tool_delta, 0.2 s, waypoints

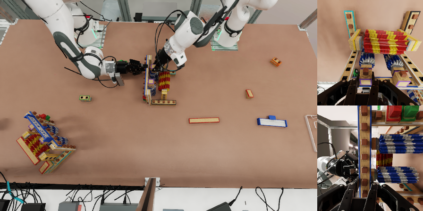R -72 760 492, 100 0 0, 0 100 0, 32. L -25 755 491, -49 87 2, -3 0 -100, 32. Camera 935, 0 95 32, 100 0 0

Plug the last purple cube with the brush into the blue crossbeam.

R500500500500500500469 L498501503500500500468
